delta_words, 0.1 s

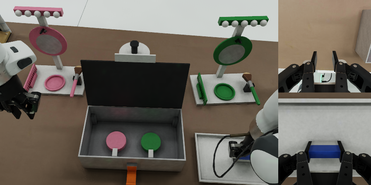R 334 712 271, 1 100 -1, 100 -1 -6, 51. L -300 552 330, 0 100 1, 100 0 -4, 34. Camera 733, 1 81 59, 100 -1 0

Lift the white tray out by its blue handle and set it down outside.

R right 2 away 7 ccw 1 tipleft 1 close 41 L close 1
